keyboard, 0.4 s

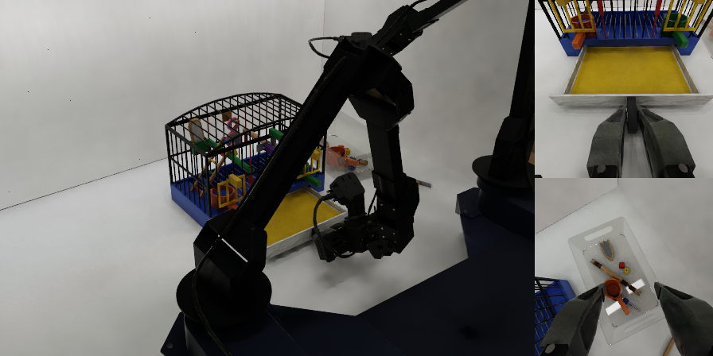R 212 499 1226, -2 80 60, 100 -1 5, 68. L 105 641 883, -52 50 69, 80 0 59, 12. Camera 668, 0 50 87, 100 0 0

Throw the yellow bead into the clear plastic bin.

L> a33 f2 w45 x12
